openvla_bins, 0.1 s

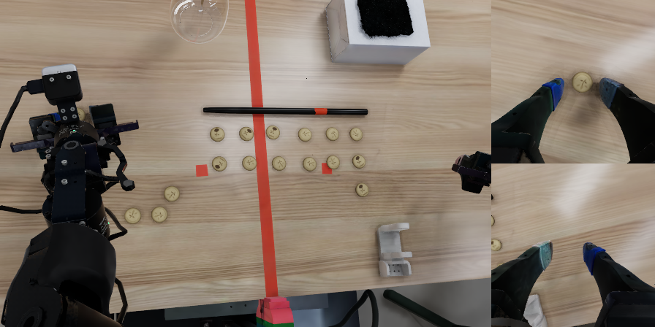R 369 1 729, -12 -28 95, 96 22 18, 33. L -259 -74 680, -34 -42 84, 94 -21 27, 42. Camera 701, 23 -21 -95

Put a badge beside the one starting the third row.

128 128 128 128 128 128 92 128 128 128 128 128 128 33
